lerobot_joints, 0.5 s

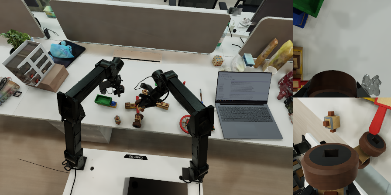R joints 30 117 105 -74 -43 9, 293 1 146, -31 62 -72, 26 -68 -69, 31. L joints -20 117 109 -68 2 -130, 420 149 112, 18 -12 -98, 93 35 13, 51. Camera -101 -41 888, 52 3 -85, 9 -100 2
{"right_j1.pos": 30.2, "right_j2.pos": 116.5, "right_j3.pos": 105.1, "right_j4.pos": -73.5, "right_j5.pos": -42.6, "right_j6.pos": 9.1, "right_grip.pos": 35, "left_j1.pos": -20.0, "left_j2.pos": 117.4, "left_j3.pos": 108.7, "left_j4.pos": -68.3, "left_j5.pos": 2.2, "left_j6.pos": -130.2, "left_grip.pos": 57}

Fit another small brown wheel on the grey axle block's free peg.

{"right_j1.pos": 30.2, "right_j2.pos": 116.5, "right_j3.pos": 105.1, "right_j4.pos": -73.5, "right_j5.pos": -42.6, "right_j6.pos": 9.1, "right_grip.pos": 0, "left_j1.pos": -35.6, "left_j2.pos": 89.2, "left_j3.pos": 85.8, "left_j4.pos": -69.3, "left_j5.pos": -18.7, "left_j6.pos": -126.4, "left_grip.pos": 11}
